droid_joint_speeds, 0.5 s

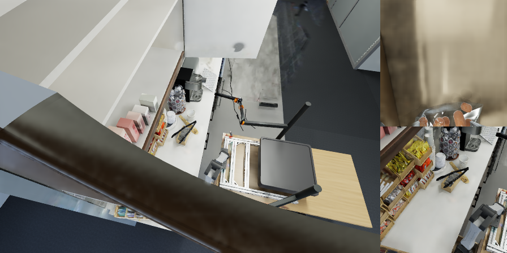R joints 70 138 69 -22 0 -20, 122 290 42, 0 -1 -100, 100 0 0, 61. Camera 156 680 1719, 12 -53 -84, -98 -22 0

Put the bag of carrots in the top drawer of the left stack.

[0.00, 0.00, 0.00, 0.00, 0.00, 0.00, 0.00]
